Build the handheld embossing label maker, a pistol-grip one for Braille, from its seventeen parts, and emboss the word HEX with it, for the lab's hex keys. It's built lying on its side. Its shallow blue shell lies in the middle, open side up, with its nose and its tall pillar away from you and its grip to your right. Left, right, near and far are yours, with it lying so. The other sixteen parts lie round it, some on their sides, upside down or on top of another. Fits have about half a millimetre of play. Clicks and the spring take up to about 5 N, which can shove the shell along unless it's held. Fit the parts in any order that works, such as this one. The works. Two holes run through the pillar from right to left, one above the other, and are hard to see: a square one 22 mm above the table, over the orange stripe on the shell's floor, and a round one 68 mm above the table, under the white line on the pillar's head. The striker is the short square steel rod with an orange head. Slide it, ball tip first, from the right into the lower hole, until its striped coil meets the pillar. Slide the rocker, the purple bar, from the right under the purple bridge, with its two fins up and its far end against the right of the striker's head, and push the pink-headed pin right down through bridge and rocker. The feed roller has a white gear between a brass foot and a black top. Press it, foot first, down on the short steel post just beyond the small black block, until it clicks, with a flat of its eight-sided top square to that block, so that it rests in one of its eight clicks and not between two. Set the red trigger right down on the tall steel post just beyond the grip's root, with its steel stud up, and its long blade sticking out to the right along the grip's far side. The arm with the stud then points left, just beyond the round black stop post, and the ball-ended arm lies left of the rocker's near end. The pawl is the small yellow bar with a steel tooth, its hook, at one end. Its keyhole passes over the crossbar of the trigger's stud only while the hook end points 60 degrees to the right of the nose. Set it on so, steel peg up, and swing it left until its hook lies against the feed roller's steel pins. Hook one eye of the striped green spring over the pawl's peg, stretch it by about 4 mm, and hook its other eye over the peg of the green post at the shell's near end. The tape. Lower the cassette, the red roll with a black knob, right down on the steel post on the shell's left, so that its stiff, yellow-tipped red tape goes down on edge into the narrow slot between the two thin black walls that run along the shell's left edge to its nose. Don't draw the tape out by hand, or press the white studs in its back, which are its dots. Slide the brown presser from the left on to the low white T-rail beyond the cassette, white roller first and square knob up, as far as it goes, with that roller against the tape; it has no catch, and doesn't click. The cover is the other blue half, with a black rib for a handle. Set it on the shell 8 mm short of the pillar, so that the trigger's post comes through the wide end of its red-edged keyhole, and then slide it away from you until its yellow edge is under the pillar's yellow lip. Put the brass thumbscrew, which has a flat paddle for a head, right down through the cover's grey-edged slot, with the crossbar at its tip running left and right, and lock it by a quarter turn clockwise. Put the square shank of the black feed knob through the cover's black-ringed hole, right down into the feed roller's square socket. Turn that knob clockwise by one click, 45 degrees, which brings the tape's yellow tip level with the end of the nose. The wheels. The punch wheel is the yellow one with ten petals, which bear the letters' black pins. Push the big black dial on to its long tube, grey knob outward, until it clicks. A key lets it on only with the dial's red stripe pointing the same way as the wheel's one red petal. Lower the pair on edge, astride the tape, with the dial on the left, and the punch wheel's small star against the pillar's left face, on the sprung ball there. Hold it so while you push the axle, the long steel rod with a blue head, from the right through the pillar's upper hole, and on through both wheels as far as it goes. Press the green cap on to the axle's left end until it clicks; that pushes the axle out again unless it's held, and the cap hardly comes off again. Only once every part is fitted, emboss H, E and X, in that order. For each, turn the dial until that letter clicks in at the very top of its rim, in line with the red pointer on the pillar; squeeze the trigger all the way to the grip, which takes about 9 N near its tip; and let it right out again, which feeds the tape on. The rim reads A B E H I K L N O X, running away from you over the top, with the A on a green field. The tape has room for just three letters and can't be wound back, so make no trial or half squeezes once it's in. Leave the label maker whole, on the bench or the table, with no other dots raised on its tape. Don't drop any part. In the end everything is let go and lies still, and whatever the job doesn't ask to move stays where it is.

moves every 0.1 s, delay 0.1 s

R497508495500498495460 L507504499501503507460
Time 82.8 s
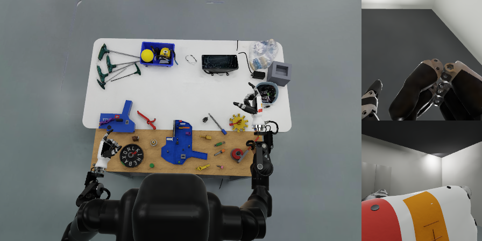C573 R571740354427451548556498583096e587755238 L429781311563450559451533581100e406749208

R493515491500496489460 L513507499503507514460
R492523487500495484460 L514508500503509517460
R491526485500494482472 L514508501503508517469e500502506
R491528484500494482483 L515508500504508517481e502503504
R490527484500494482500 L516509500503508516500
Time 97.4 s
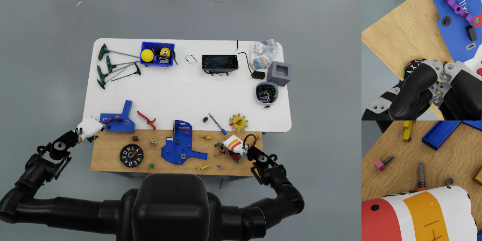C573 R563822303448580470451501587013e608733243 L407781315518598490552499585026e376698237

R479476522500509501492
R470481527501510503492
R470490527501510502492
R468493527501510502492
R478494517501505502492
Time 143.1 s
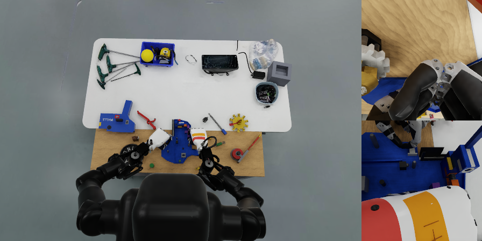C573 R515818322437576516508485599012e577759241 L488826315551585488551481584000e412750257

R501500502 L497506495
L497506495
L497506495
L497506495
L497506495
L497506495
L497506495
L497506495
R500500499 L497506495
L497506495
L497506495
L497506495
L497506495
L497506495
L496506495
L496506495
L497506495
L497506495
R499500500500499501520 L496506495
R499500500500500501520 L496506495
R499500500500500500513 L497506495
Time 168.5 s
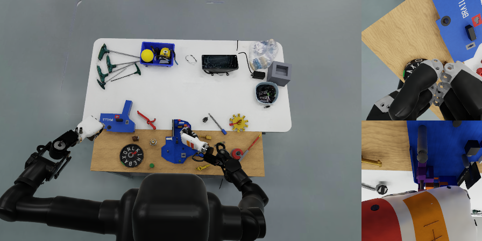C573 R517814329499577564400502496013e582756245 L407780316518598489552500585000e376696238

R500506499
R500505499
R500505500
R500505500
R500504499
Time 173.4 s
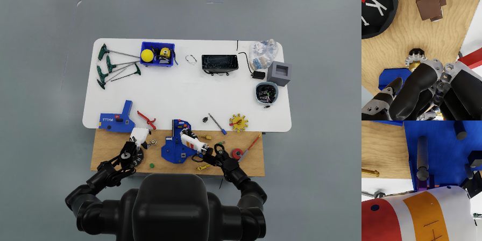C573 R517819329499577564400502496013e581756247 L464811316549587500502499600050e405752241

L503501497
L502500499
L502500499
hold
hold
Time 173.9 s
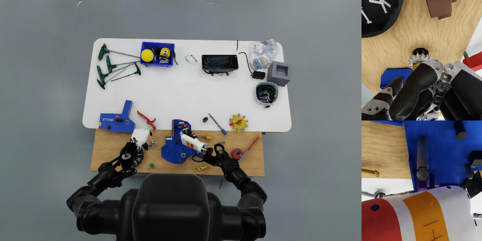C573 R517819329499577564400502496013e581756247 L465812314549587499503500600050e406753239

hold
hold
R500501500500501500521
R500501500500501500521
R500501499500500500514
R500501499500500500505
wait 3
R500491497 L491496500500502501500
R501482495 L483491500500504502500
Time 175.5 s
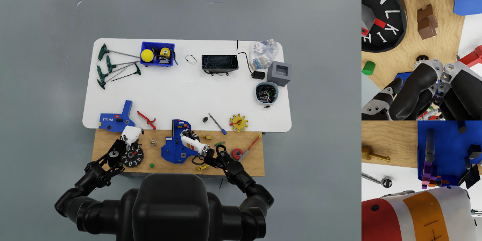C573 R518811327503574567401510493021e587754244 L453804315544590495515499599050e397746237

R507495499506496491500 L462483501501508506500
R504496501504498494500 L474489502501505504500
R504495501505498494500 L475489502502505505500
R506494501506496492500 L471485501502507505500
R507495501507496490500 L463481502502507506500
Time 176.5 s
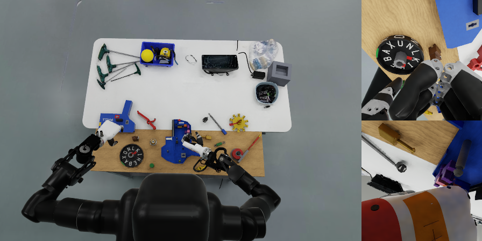C573 R524808325513558580410540486021e592750243 L426790315530595489538499592050e380723235

R504495501505497493500 L473489502501505505500
R507494501508495489500 L470485502502507504500
R506494501507496491500 L471486503502505505500
R507494501507496491500 L475490500501504505500
R508494500509494487500 L477488501501505504500
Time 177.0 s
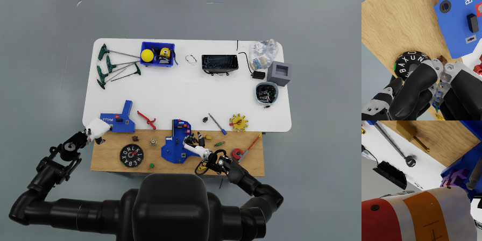C573 R527807325516547587418556485021e594749244 L414784315522597488547500588050e377712234

R510494500510493485500 L478490501501504504500
R509493500511494486500 L482491502501503503500
R510493500511494486500 L490495501
R509494499510493486500 L494497502
R510493500510493485500 L498498501
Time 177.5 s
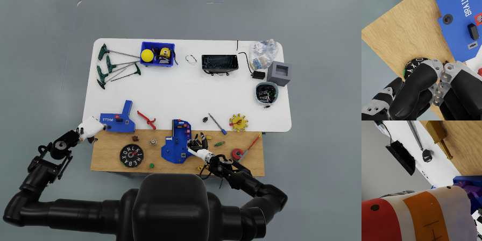C573 R531805324516527595438577488021e597746244 L407781315518598488552501585050e376707233

R510493500510493486500 L498498501
R510494500510493486500 L498498501
R510494500510493486500 L499498502
R509493500510493486500
R510494500510493486500
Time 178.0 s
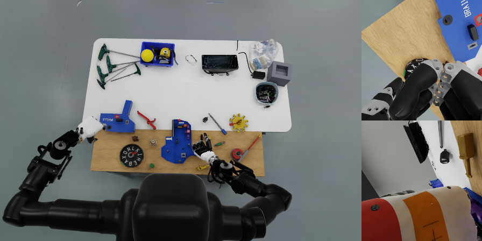C573 R536803323507506600462592497021e600743244 L407781315518598488552501585051e376707233

R510494500510493486500
R510494500510493486500
R510494500510493486500e505497496
R510494499510493486500e505497495
R511496498509493486500
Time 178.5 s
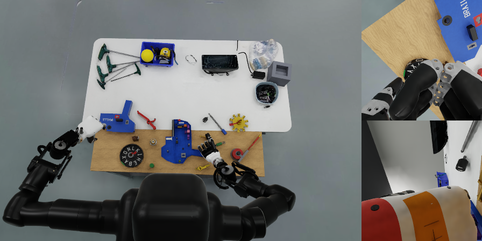C573 R541800322493488599487598511021e603740244 L407781315518598488552501585051e376707233

R511496498509492485500
R511495500510492485500
R511495500510492486500
R511496500509492486500e505496493
R512495500509492486500e505497491
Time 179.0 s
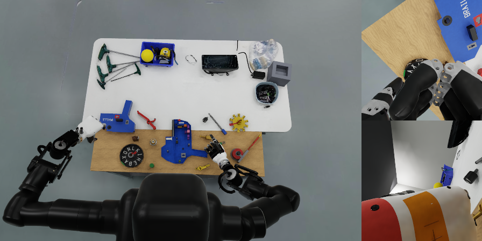C573 R545797321471474592512594531021e606737243 L407781315518598488552501585051e376707233

R512497498508494487500
R510498499507495489500
R508498499505495491500
R507496500505495492500
R507496501506495492500e503498492
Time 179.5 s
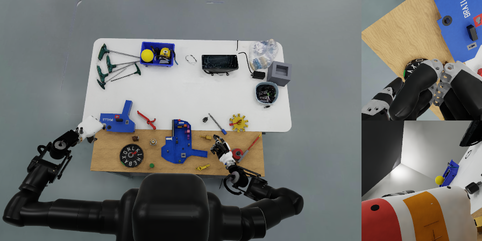C573 R549797320458471586525587542021e607735241 L407781315518598488552501585051e376707233

R507496501505495492500e503500491
R508499500503497493500
R505499500502499497500
R502499501
hold
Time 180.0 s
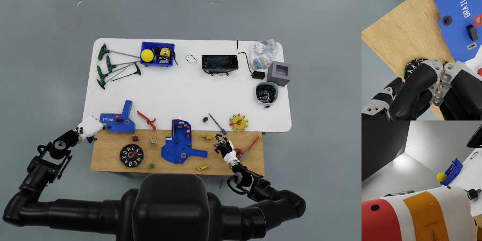C573 R552796320450470581531581549021e609734239 L407781315518598488552501585051e376707233

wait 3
R503497501504496494500
R507495500507492487500
R512495500508491485500
R513495500509491485500
R513496499509491485500e505494493
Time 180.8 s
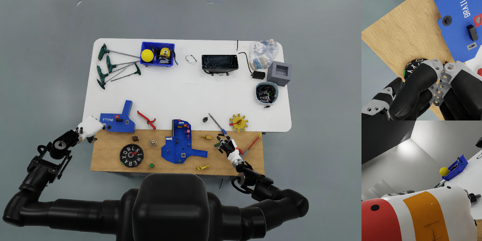C573 R554794319436472572537571560021e610731240 L407781315518598488552501585051e376707233

R512496499508491485500e505494492
R514498498507492485500
R513497498507492485500
R513495499508491485500
R513495500508491485500
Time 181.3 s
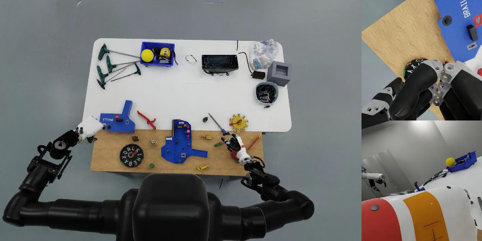C573 R559792318419482556542550576022e613727238 L407781315518598488552501585051e376707233

R513495500507491485500e505491496
R513495500507490485500e505491495
R514496499506491485500
R513497499506491485500
R512495499507491485500
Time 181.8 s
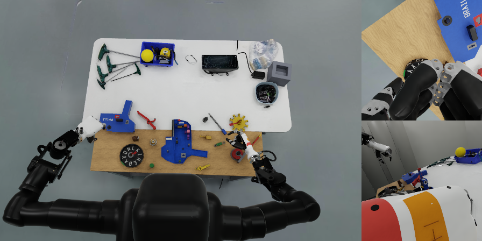C573 R564790317408500539537529588022e615721238 L407781315518598488552501585051e376707233

R513495500507491485500
R513494500506490484500
R513494500506490484500
R513494500506491485500e503489496
R513495500506491485500e503489495
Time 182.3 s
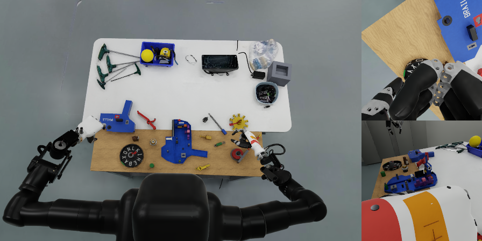C573 R569788315405522522525509596022e617715239 L407781315518598488552501585051e376707233

R513495499505491485500
R513495499505490484500
R512493500505490484500
R512494500505491484500
R512493500505491484500
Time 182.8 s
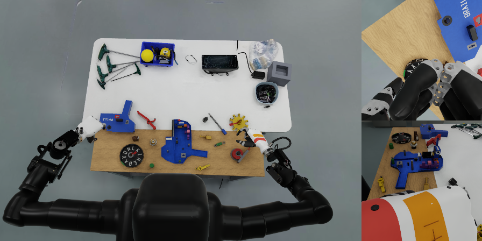C573 R575787314412547508507496600022e618708238 L407781315518598488552501585051e376707233

R512493500504490484500
R512493500504490484500
R512494500504491485500
R512494499504491485500
R512493499503491484500
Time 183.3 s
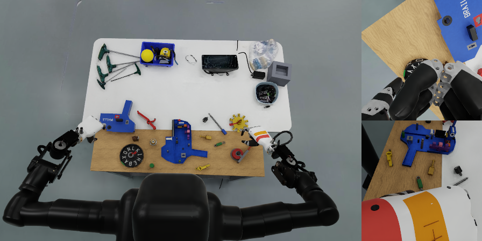C573 R581785313428570498487490599022e619702237 L407781315518598488552501585051e376707233

R511493500503491484500
R511493500504491484500
R511493499503491484500
R511493499503491484500
R506495501502495491500
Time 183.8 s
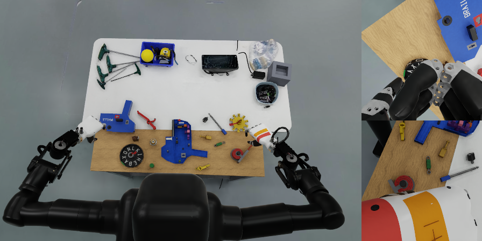C573 R586783312453588491467492594022e619696235 L407781315518598488552501585051e376707233

R505496501501496492500
R507496500501494490500
R507495500502494490500
R504496501502497494500
R503496501501497495500
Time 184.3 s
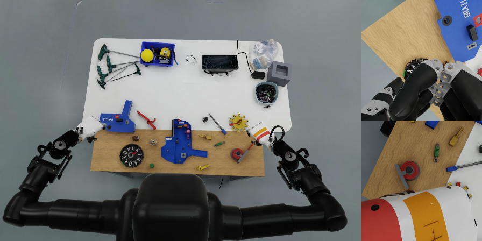C573 R590781311470595489457497590022e618694234 L407781315518598488552501585051e376707233

R505497500501496493500
R506496500501496491500
R505496500501496492500
R502496501501498496500
R501498501
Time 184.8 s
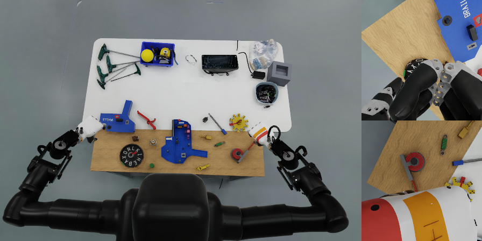C573 R592781311481598488452501588022e618692234 L407781315518598488552501585051e376707233

hold
R501498501
R501498501
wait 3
L504503500500497498500
L509507500500493496500
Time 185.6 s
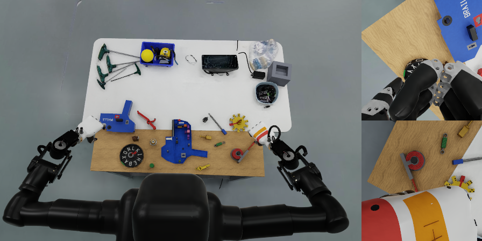C573 R592780311482598489452501588022e618692234 L407781316518598489551500586051e376707233

L514510498499492495500
L516512497498492495500
L516511497498491495500
L516511497498491494500
L516511498498491494500
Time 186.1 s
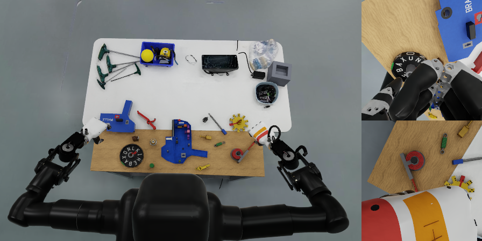C573 R592780311482598489452501588022e618692234 L413785316527596491538498593051e377713233

L516511498498491494500
L517511498498492494500
L516511498498492494500
L517511498498491494500
L517511497498491494500
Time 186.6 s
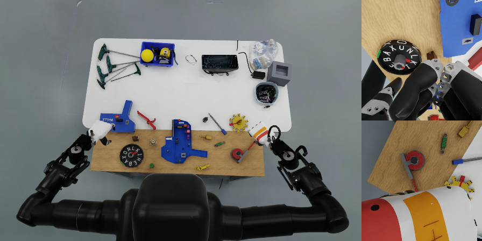C573 R592780311482598489452501588022e618692234 L420790316538592494522498598051e379721232

L517511497498491494500
L517512497498491495500
L517512497498492494500
L518511497498492494500
L516511497499493495500
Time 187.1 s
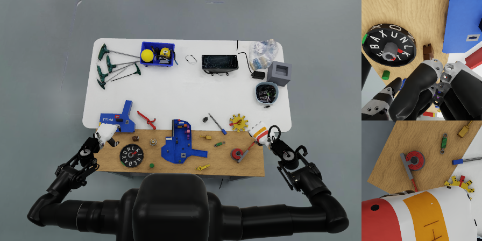C573 R592780311482598489452501588022e618692234 L428795315546589498506499600051e384730231

L518510497499495496500
L516511498499497498500
L517510499
L515509501
L515508501
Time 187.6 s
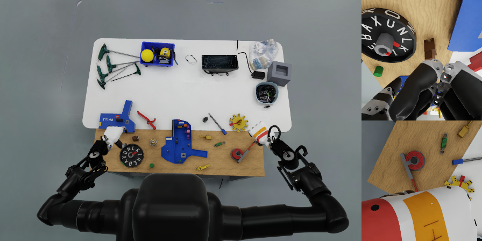C573 R592780311482598489452501588022e618692234 L435800314550587500500500600051e388737231

L515509501
L515509501
L515509501e514515499
L515509501e515516498
L517511498
